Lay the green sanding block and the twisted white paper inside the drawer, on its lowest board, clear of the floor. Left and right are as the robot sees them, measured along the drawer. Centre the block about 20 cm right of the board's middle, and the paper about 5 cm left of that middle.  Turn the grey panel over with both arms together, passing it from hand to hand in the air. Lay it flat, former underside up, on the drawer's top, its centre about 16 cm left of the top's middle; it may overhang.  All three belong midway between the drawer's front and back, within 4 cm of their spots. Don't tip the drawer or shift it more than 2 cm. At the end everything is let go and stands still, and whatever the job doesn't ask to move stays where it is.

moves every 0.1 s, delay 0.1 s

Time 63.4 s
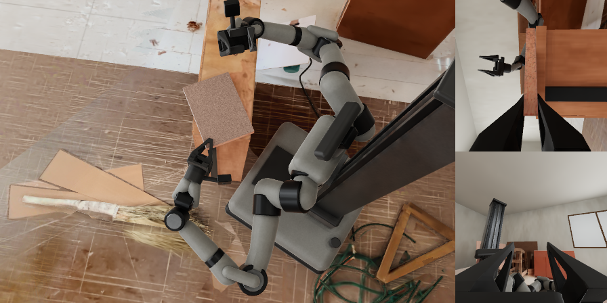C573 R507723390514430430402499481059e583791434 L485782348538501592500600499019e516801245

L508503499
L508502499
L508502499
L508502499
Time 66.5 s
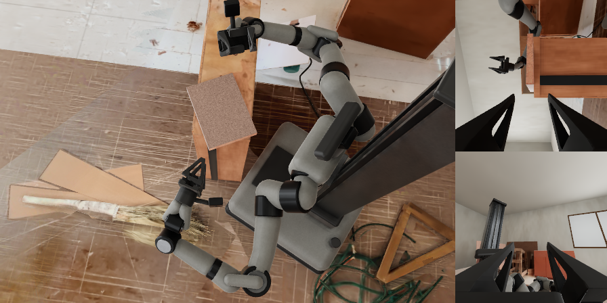C573 R507723390514430430402499481059e583791434 L480782330540500591499600500058e519802244

L498501493
L499500493
L498500493e501506501
L500500495e502508502
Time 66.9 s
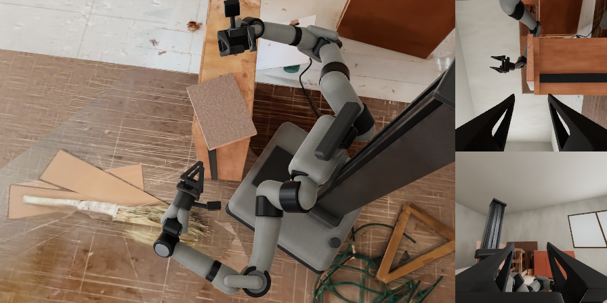C573 R507723390514430430402499481059e583791434 L478782328541501591499600500058e519802244

L501497497
L503494500
L503497501
L503498501
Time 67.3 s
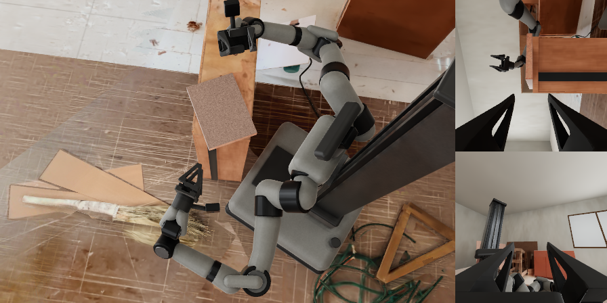C573 R507723390514430430402499481059e583791434 L478783327540501592500600500058e519803244

L503498500
L502499500
hold
hold
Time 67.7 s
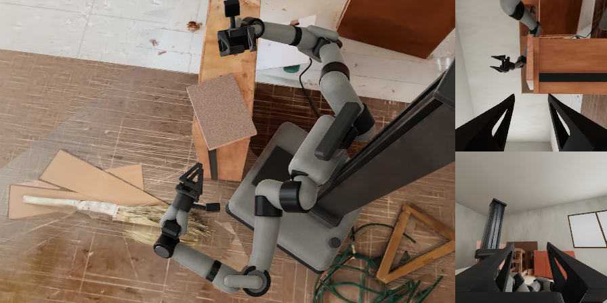C573 R507723390514430430402499481059e583791434 L478782327541500591500600500058e519803244

hold
hold
hold
hold
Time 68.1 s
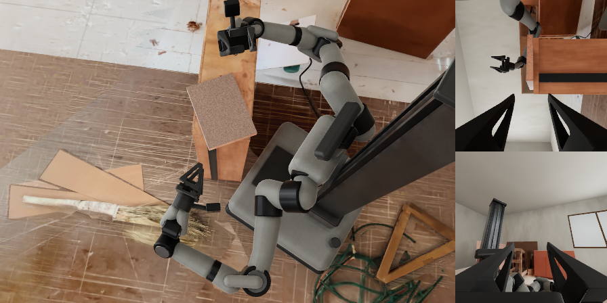C573 R507723390514430430402499481059e583791434 L478782327541500591499600500058e519803244

hold
hold
hold
hold
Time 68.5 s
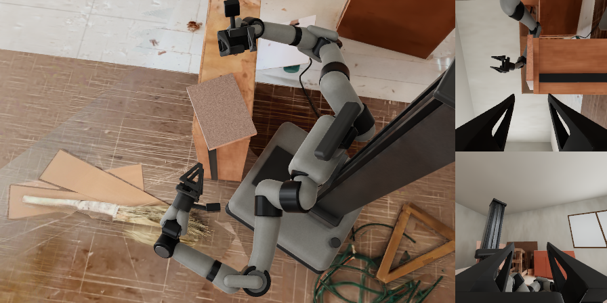C573 R507723390514430430402499481059e583791434 L478782327541500591499600500058e519803244

hold
hold
hold
hold
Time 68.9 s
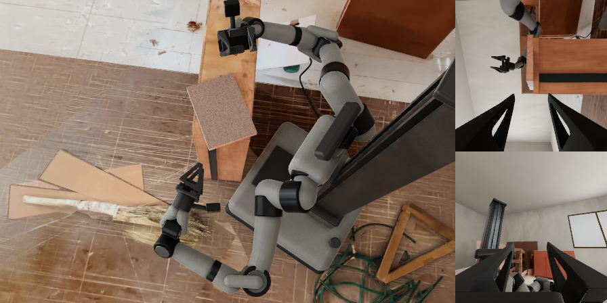C573 R507723390514430430402499481059e583791434 L478782327541500591499600500058e519803244

done
